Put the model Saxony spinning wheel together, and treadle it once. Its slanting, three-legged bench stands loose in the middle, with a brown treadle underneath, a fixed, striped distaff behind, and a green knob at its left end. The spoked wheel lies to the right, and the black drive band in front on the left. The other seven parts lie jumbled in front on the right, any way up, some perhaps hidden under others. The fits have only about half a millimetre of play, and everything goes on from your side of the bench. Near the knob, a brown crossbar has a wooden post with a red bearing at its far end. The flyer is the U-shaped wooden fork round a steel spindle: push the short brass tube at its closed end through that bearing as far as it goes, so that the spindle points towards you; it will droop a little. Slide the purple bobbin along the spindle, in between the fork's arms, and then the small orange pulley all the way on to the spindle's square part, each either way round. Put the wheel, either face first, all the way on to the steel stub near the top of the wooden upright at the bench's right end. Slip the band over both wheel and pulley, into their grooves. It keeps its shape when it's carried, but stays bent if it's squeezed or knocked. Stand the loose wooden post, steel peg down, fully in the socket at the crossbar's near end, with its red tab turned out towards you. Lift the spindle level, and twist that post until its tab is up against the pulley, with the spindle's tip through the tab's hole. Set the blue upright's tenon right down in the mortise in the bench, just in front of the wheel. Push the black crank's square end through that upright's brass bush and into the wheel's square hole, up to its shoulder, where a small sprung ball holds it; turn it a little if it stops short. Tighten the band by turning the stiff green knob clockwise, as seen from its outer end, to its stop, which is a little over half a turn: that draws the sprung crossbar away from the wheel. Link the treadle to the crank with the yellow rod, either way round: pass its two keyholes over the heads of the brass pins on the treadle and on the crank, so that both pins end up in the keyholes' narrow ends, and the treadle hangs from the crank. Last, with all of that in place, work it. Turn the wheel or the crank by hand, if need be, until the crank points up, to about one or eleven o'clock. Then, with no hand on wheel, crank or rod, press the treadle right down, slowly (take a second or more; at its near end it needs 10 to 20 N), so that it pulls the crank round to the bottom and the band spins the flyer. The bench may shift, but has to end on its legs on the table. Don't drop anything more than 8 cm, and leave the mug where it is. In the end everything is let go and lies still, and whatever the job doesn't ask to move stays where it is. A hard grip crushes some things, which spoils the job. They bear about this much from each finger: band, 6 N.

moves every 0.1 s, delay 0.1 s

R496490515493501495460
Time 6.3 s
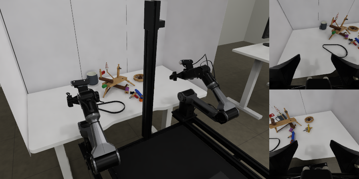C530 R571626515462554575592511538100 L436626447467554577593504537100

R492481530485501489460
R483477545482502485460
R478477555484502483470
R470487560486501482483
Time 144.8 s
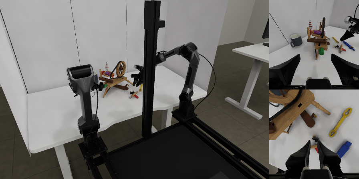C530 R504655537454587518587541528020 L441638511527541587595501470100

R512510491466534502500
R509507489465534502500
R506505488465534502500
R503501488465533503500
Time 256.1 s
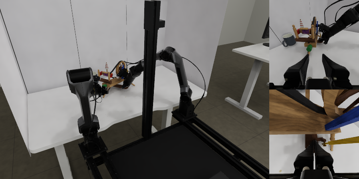C530 R484665554468578554554468578000 L453641503531537587594501466041

R525543489494502489500
R526544488493502489500
R527545488493502488500
R528547488493502488500
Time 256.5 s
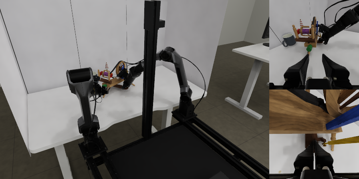C530 R484666554468578553554469578000 L453641503531537587594501466041

R528549488493502488500
R529550487492502487500
R530552487492502487500
R530553487492502487500
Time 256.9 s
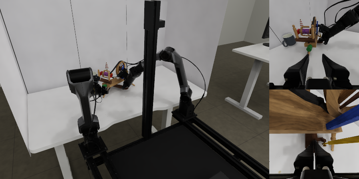C530 R484666554468578554554468578000 L453641503531537587594501466041

R531555486492502486500
R532556486491502486500
R533557486491502486500
R533558486491502485500
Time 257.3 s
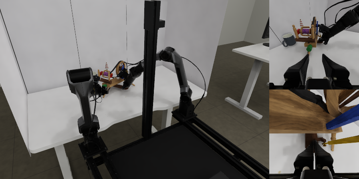C530 R484666554468578554554468578000 L453641503531537587594501466041

R534559485491502485500
R535558485491502485500
R534557485491502485500
R534557486491502485500
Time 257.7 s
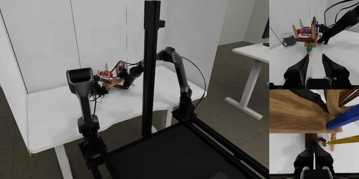C530 R484666554467578554554468578000 L453641503531537587594501466041

R534557486491502485500
R534557485491502485500
R534557485491502485500
R534557486491502485500
R534557486491502485500
R534557485491502485500
R529544486493502488500
R525532487494501491500
R521522488496501493500
R517516489496501494500
R514505489498500496500
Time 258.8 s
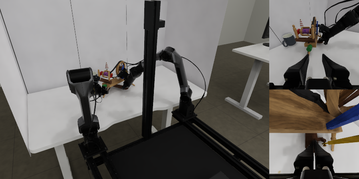C530 R484666554467578554554468578000 L453641503531537587594501466041

R510495491499500498500
R510487490500500499500 L498499497
R506476490501500501500 L497497494
R505467487 L497496491
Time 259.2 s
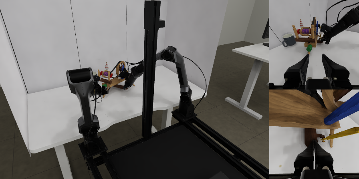C530 R487665552469578554554468578000 L453641503531537587594501466041

R506464484501499502500 L498496489
R508466482 L500499491
R508470483 L502501494
R508476484 L503502496
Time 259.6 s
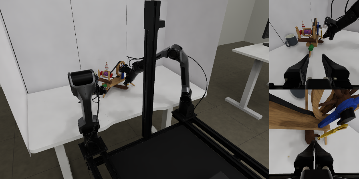C530 R488653549467577555555468577000 L451639501530537588594503467041

R506485488 L504502497
R504487490499499500540 L504502497
R503487491499499500540 L503502497
R503487491499499501538 L502501498
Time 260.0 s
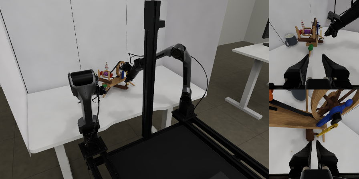C530 R490648546468577555555468577021 L451639500530537588594502466041

R502487491499498501518 L502501499
R501488492499498501506
R501488492
R501488492
